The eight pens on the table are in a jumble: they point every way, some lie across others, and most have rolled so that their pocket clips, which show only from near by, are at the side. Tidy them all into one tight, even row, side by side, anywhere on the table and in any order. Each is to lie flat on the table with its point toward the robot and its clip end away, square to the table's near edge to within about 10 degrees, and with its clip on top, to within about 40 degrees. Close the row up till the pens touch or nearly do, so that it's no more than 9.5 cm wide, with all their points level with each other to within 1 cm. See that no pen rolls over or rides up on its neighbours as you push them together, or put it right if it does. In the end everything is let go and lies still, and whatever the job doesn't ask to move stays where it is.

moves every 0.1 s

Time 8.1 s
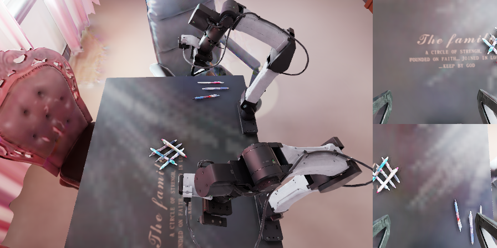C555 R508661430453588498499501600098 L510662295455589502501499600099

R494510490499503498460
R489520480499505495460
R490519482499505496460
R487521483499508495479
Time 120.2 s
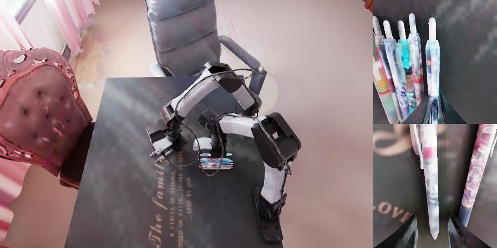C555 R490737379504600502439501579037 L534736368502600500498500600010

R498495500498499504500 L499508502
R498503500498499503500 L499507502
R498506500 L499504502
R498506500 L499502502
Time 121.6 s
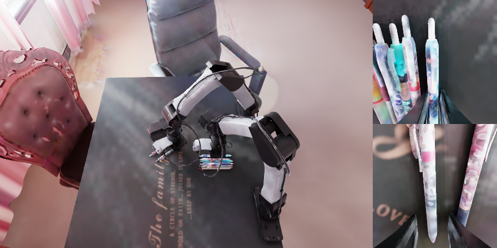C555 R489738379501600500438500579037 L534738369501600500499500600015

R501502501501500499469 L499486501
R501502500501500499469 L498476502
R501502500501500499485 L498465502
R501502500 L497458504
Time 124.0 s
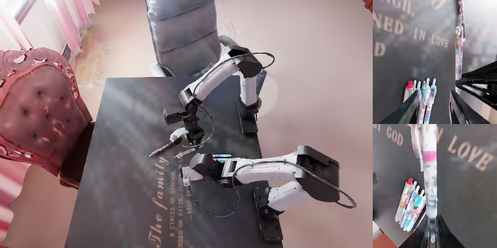C555 R513726372518586453458550575010 L512722353468572561480431570036

R502484488488503502500 L486483524512500508500
R501484490489503502500 L488484521510500507500
R502485491490503502500 L489485519510500507500
R503486491491503502500 L491486519509500506500
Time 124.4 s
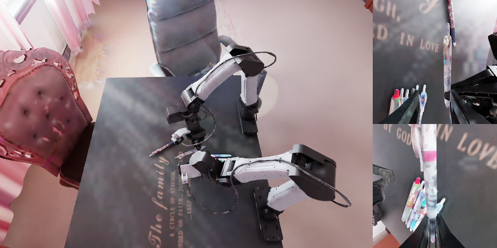C555 R515725371518583447460555573009 L510721356464568565481427566036

R502486492491503502500 L492487518509501506500
R500486492492502502500 L493486516507501506500
R498486493493502502500 L494486512506501505500
R497486494495502503500 L495486511505502505500
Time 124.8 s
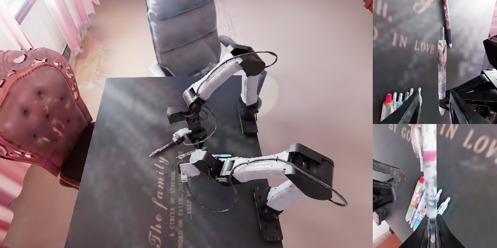C555 R516725370518581444461558572009 L509721358463565566481425563036

R497487495495501503500 L496487509505502505500
R497487496495501503500 L496487509505502505500
R498489496496501503500 L496487509504502505500
R499494498 L498489508504502504500
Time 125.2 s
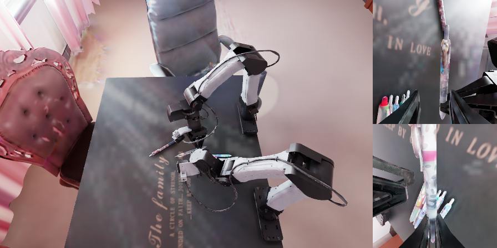C555 R515722369516579441461560570010 L508720359462563567483424562036

R500498499 L499491506503502502500
L499493504502501502500
L499495502
L499496501
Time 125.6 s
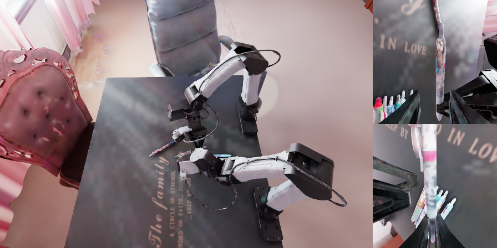C555 R515721369515579441461560570009 L508719361462562569485422561036

L499496501
L499497500
L499497500
L499498500
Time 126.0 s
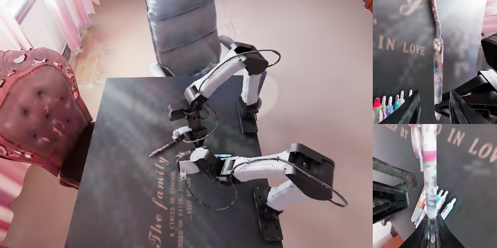C555 R515721369515579441461560570009 L508718361462561569485422561036

hold
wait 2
L497501506
L494503512
L491507515
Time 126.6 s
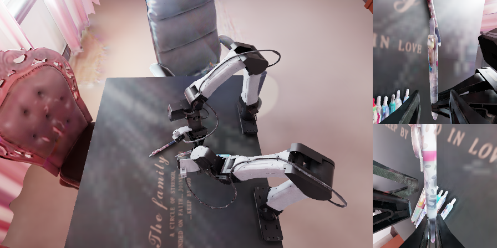C555 R515721369515579441461560570009 L508718363463561570486422561036

L487512514
L489511508
L491507503
L492502500
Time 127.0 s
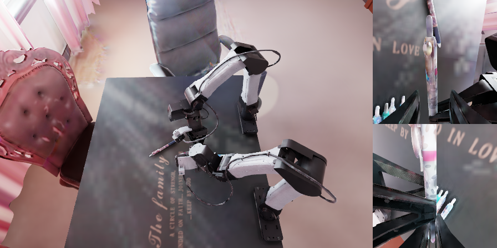C555 R515721369515579441461560570009 L507720366463561570486422561036

L493502500
L494503500
L495504499
L496504499
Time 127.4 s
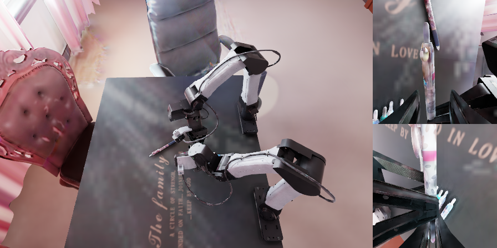C555 R515721369515579441461560570010 L506720366462561570486422561036

L498504499
L499502499500500499471
L499500500500500500471
L500500500500500500486
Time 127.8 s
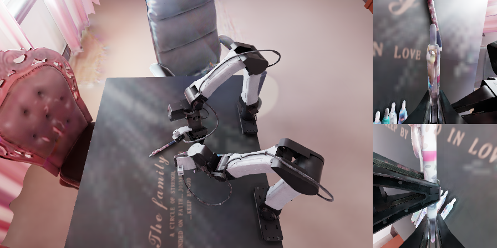C555 R515721369515579441461560570010 L505721366462562569485422561010

hold
hold
hold
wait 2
R500501500500500500517
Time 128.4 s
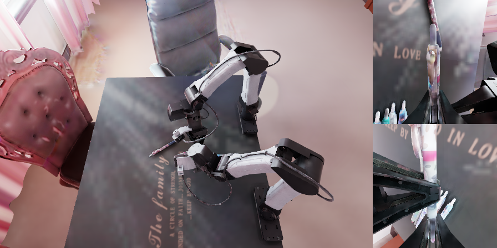C555 R515721369515579441461560570012 L505721366461561569485422561010

R500501500500500500517
R500501500500500499511
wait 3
R498492506
R496483512
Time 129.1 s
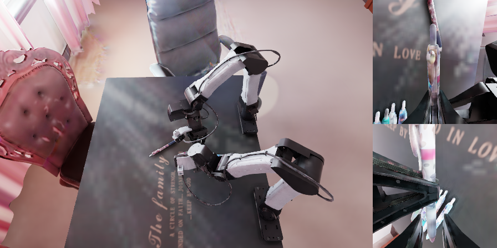C555 R515721370516579441461560570026 L505721366461561569485422561010

R494471520
R492462523
R486469520504497503512 L505497496497501498500
R482478515509496504512 L510496492494502497500
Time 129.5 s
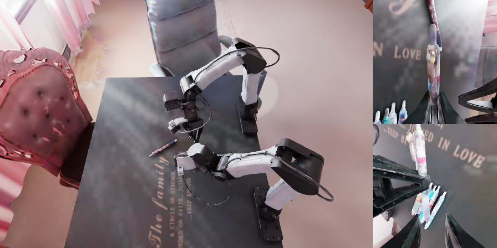C555 R510713376514580442461558571034 L506721366462562568485423562010

R475490511514494505507 L518493486487505495500
R470502512518495504500 L526492480482507494500
R468510511521495503500 L530497477477508492500
R468512509522495504500 L535505474474508489500
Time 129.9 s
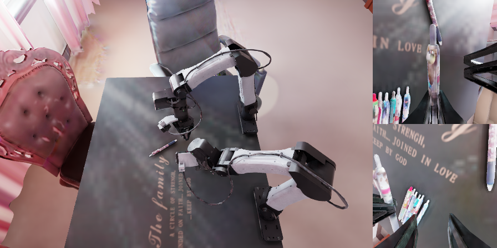C555 R499714378511589455456545578037 L509715363467570563487431571010

R469512507522494505500 L538514475472508487500
R469513506521495505500 L539518474471508486500
R470514506520495505500 L538519474471508487500
R471514505520496505500 L536519474471508488500
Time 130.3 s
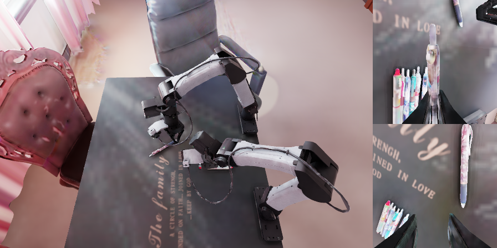C555 R488719379508596473450527582037 L517716359478585548488449585010

R473512505519496504500 L535523474470508488500
R474510505518497504500 L534527474470508487500
R477508506516497504500 L532530473470507488500
R482506506515498503500 L529528474473506489500
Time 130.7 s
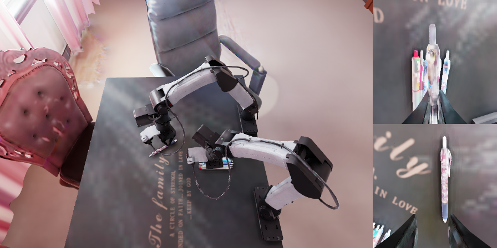C555 R479723379504599488446512583037 L525722356490595528492471595010

R488504506512498502500 L524523476477505491500
R492501504509499501500 L520518478480504493500
R495500504507499501500 L517515480483504494500
R496499503506499501500 L515514481485503495500
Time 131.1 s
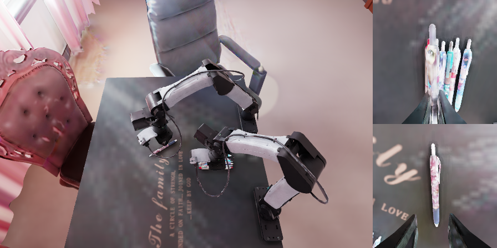C555 R476724380502600495445505583037 L529727354496599515495485599010

R497500502505499500500 L514513482487503495500
R498500500505499500500 L513512483487503495500
R498500500504499500500 L514512483487503495500
R498500500504499500500 L515512483487503495500
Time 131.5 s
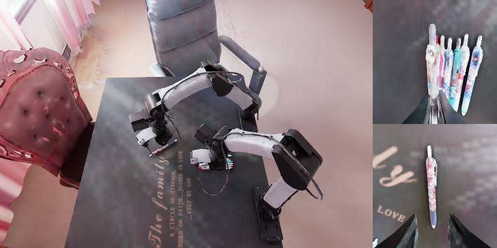C555 R475725380502600498445503583037 L530729353497600510497490599010

R498499500503499500500 L514510483488502495500
R499499500503500500500 L512507484490502496500
L511506484491501496500
L510505485492501496500
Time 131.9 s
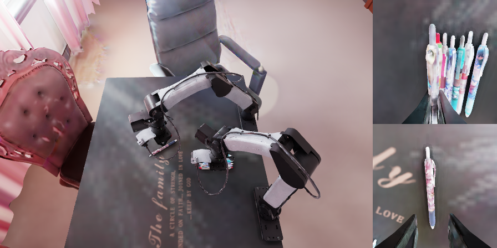C555 R474725380502600499445502583037 L531730353498600507498493600010

L511505485492501496500
L511505485492501496500
L511505485492501496500
L510504486493501496500
